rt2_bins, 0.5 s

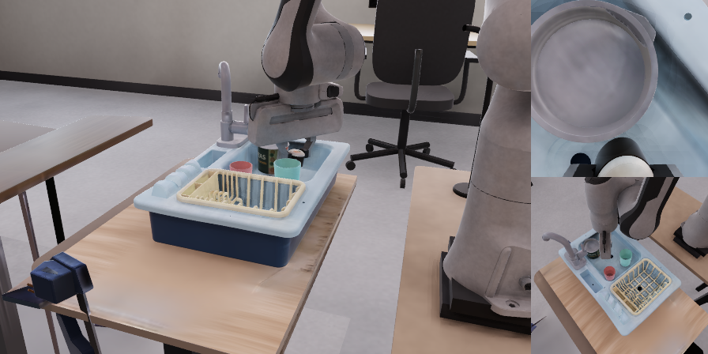R 356 -218 49, 0 0 -100, -66 -75 0, 30. Camera 132 657 384, 29 -87 -39, -95 -31 0

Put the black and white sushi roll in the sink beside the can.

0 128 128 115 128 128 128 163
